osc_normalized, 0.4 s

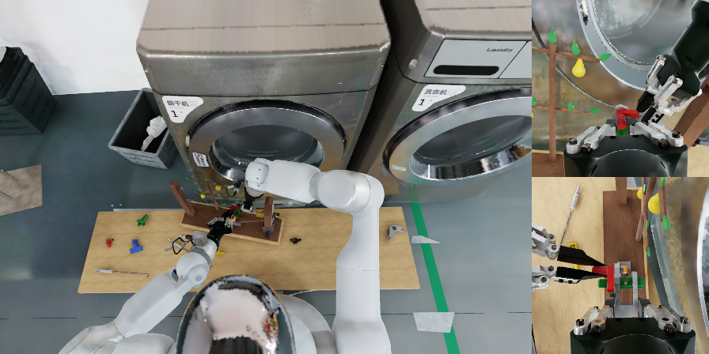R 519 53 345, 3 25 -97, 97 -24 -3, 30. L 496 101 375, 83 -33 -45, -24 -94 25, 12. Camera 41 -41 1491, 47 1 -88, -3 -100 -2

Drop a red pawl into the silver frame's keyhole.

[0.000, -0.011, -0.003, -0.001, 0.002, -0.002, 1.00, 0.000, 0.002, 0.002, -0.003, 0.001, 0.007, 0.47]
